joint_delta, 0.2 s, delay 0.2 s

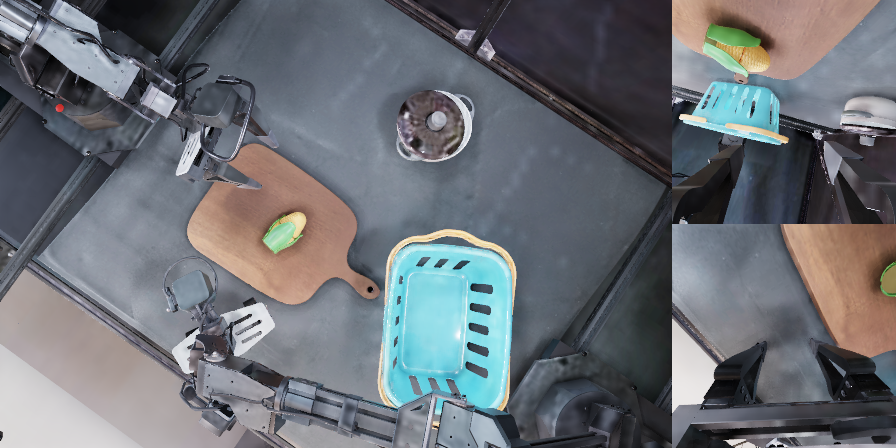R joints 23 46 -28 -15 64 57, -186 72 18, 15 20 -97, 88 -47 3, 64. L joints 10 -29 69 12 -9 -25, 47 155 145, 11 -84 -52, 94 26 -22, 64. Camera -18 -21 912, 7 5 -100, 57 -82 0

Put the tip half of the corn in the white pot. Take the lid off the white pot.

R487459502530512376500 L562603416481490551500
